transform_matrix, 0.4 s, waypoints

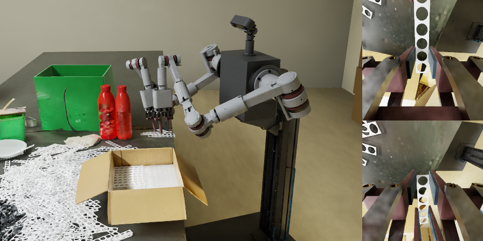R 419 -94 129, -14 22 -97, -99 -6 12, 21. L 413 -12 146, 1 11 -99, -100 -5 -2, 20. Camera 941 1678 839, -32 -88 -34, -94 34 0
right matrix: 0.034 -0.990 -0.136 0.419 -0.973 -0.064 0.224 -0.094 -0.230 0.125 -0.965 0.129; gripper: 0.021
left matrix: 0.048 -0.999 0.014 0.413 -0.993 -0.046 0.110 -0.012 -0.109 -0.019 -0.994 0.146; gripper: 0.020

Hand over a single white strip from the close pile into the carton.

right matrix: 0.032 -0.990 -0.135 0.419 -0.973 -0.062 0.224 -0.096 -0.230 0.125 -0.965 0.131; gripper: 0.032
left matrix: 0.050 -0.999 0.011 0.412 -0.993 -0.048 0.109 -0.014 -0.108 -0.017 -0.994 0.148; gripper: 0.017
